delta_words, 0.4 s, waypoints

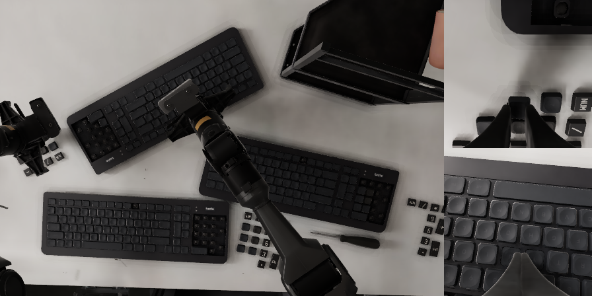R -82 847 23, -33 84 43, 80 0 60, 0. L -421 847 -60, 0 100 -2, 46 -2 -89, 14. Camera 872, -2 99 -10, 100 2 0

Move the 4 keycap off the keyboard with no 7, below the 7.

R right 10 down 25 near 13 tipnear 2 tipright 2 L right 2 down 1 near 1 tipaway 0 close 14
